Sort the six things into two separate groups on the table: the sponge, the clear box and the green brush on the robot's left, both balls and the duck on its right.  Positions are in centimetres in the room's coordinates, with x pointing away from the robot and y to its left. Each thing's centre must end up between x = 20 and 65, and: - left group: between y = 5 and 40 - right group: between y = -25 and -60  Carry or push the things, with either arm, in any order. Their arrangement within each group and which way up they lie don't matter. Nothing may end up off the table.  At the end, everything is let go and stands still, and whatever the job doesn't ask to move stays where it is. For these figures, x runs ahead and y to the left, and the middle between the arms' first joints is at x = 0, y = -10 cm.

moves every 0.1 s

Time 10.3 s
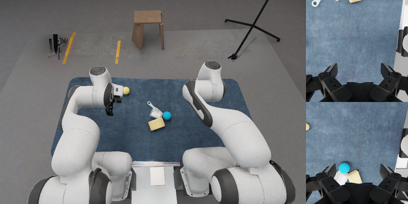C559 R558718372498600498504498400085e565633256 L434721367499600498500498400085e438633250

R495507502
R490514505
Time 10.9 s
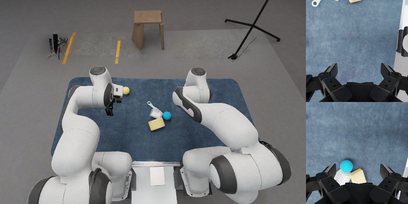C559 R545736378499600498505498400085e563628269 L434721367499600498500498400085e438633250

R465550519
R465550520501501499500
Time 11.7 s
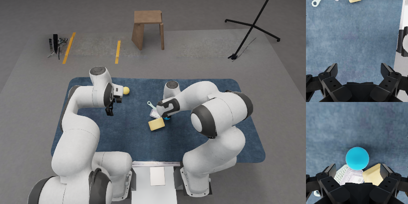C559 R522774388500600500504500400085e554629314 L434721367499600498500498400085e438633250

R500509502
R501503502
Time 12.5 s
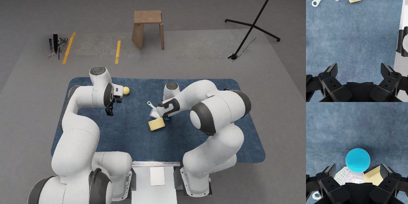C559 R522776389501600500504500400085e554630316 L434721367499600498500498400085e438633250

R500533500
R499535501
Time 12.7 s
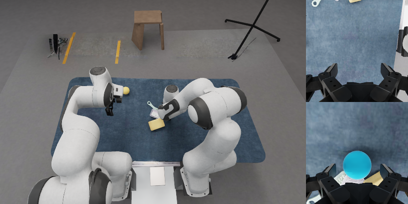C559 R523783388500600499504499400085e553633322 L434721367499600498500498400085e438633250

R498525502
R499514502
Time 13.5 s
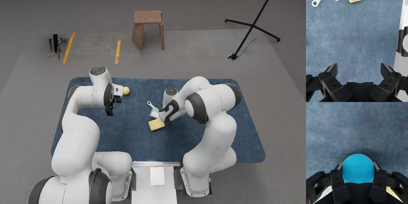C559 R522791389500600500504500400050e552636330 L434721367499600498500498400085e438633250

R499500500500500500460
R499500500500500500460
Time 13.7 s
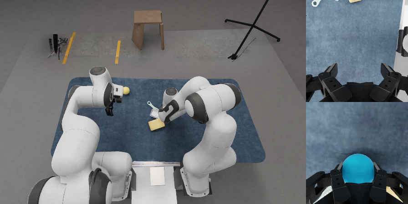C559 R522790389500600500504500400050e552636330 L434721367499600498500498400085e438633250

R500500500500500500460
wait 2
R500491500
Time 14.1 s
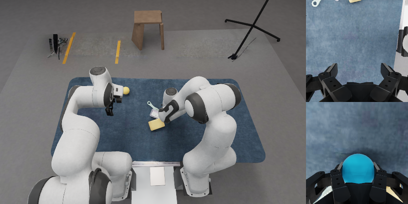C559 R522790389500600500504500400050e552636329 L434721367499600498500498400085e438633250

R500482500
R516471494 L501505508
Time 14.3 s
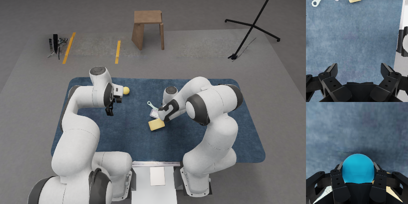C559 R523786389501600500504500400050e553634325 L434721367499600498500498400085e438633251

R533468488 L501509516
R553477482 L502519533
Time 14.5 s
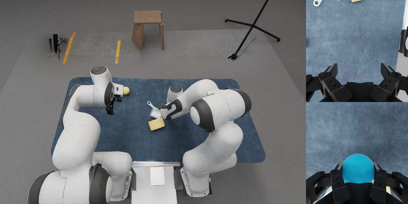C559 R531780387501600500504500400050e556630317 L434723372499600498500498400085e438631256

R558487481 L504525544
R560496480 L505531554500499500500
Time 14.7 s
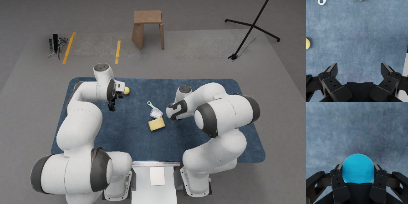C559 R544778383501600499504499400050e559628311 L435729381499600498501498400085e438627269

R561498481 L505532556
R560499481 L504531557501499499500
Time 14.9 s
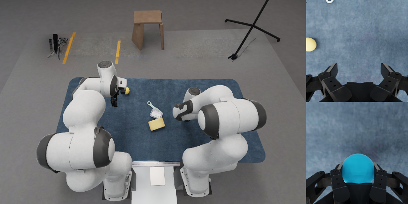C559 R557778379501600499504499400050e561627308 L435736393499600499501499400085e438626284

R560501481 L504531556
R557507482 L505531556
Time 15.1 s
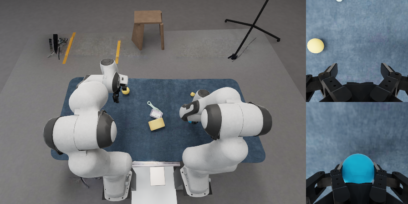C559 R570779376500600499504499400050e564627306 L436743404500600499502499400085e438627298

R556512483 L505532557500499500500
R538519488 L505532558
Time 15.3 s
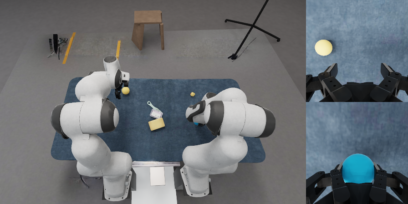C559 R581781372500600500504500400050e566627308 L436750416500600499502499400085e437630312

R521523494 L504532557500499500500
R504520500 L504533556
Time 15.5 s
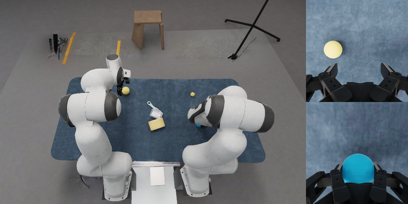C559 R584786371500600499504499400050e568629314 L437757428500600499503499400085e437636324

R501514501 L504534555500499500500
R500505501 L503536549
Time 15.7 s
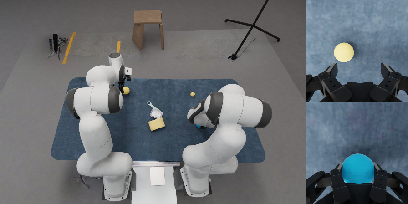C559 R584789371500600499504499400050e569630317 L437764438500600499504499400085e437643335

L503536543
L502528526
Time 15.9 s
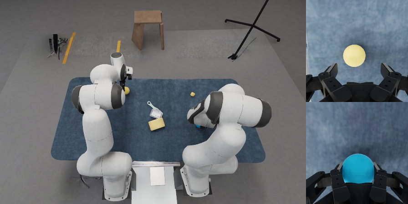C559 R584789372500600500504500400050e569630318 L437772446500600499504499400085e437649343

L502522512
L500509502
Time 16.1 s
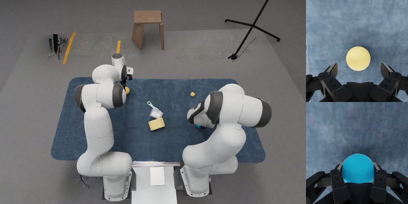C559 R584789372500600500504500400050e569630318 L438775448500600499504499400085e438652346

L500503501
hold
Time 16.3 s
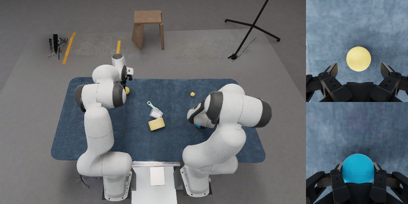C559 R584789372500600500504500400050e569630318 L438776448500600499504499400085e438652346

hold
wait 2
R500500500500500500534 L500511500
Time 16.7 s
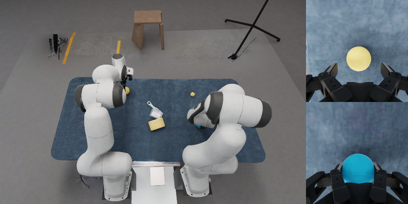C559 R584789371500600500504500400050e569630317 L438776448500600499504499400085e438653346

R500500500500500500534 L500521500
R500492500500500500534 L500533501
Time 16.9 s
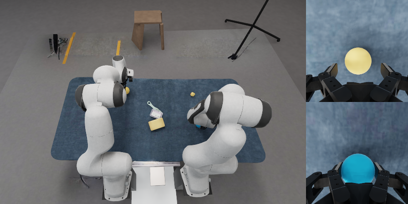C559 R584789372500600500504500400062e569630317 L438781447500600499504499400085e438655348

R500485500500500500527 L500535502
R500470499500500500518 L500525502
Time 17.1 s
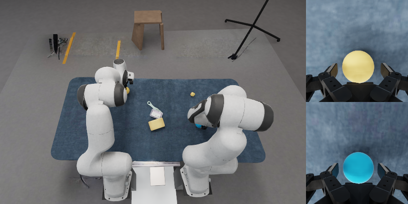C559 R584784372500600500505500400080e568628311 L438789447500600499504499400085e437658351

R500462499500500500509 L500514502
R500457499 L500503502501499500460
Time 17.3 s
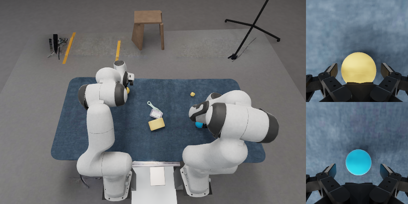C559 R584776372500600501505501400085e566626300 L438791448500600499504499400084e437660352

R500458498 L500501501501499500460
R501470498 L500501500500500500460
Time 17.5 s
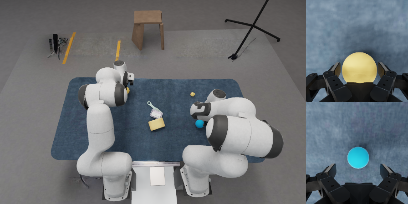C559 R584767372500600501505501400085e564625290 L438791448500600500505500400069e437660352

R500480499 L500501500500500500460
R500494500 L500500501500500500460
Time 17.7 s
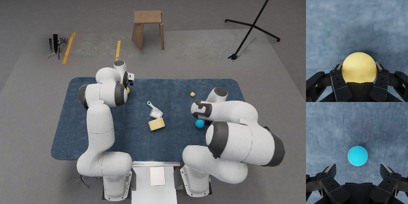C559 R584764372500600501505501400085e563626285 L438791448500600500505500400054e437660352

L500501500500500500460
L500501500500500500460
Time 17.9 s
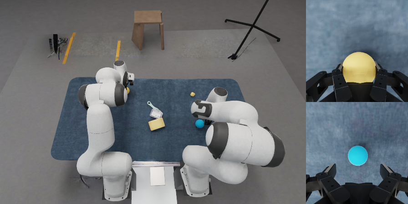C559 R584764372500600501505501400085e563626285 L438791448500600500505500400051e437660352

L500501500500500500460
L500500500500500500460
